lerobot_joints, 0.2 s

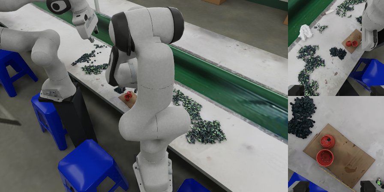R joints 1 8 9 -151 -2 160 74, 220 -7 114, 0 1 -100, 51 -86 -1, 61. L joints 10 -72 11 -169 8 111 58, 214 234 378, 16 -20 -97, -80 -60 -1, 78. Camera -339 -629 941, 51 46 -73, 67 -74 -1
{"right_j1.pos": 0.5, "right_j2.pos": 8.1, "right_j3.pos": 8.6, "right_j4.pos": -151.5, "right_j5.pos": -2.3, "right_j6.pos": 159.8, "right_j7.pos": 74.4, "right_grip.pos": 78, "left_j1.pos": 9.8, "left_j2.pos": -72.2, "left_j3.pos": 11.4, "left_j4.pos": -169.1, "left_j5.pos": 8.1, "left_j6.pos": 111.5, "left_j7.pos": 58.0, "left_grip.pos": 100}

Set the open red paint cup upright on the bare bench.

{"right_j1.pos": 2.6, "right_j2.pos": 15.0, "right_j3.pos": 6.9, "right_j4.pos": -147.5, "right_j5.pos": -5.7, "right_j6.pos": 162.0, "right_j7.pos": 79.9, "right_grip.pos": 79, "left_j1.pos": 10.2, "left_j2.pos": -73.5, "left_j3.pos": 11.5, "left_j4.pos": -169.8, "left_j5.pos": 8.3, "left_j6.pos": 111.4, "left_j7.pos": 58.4, "left_grip.pos": 100}
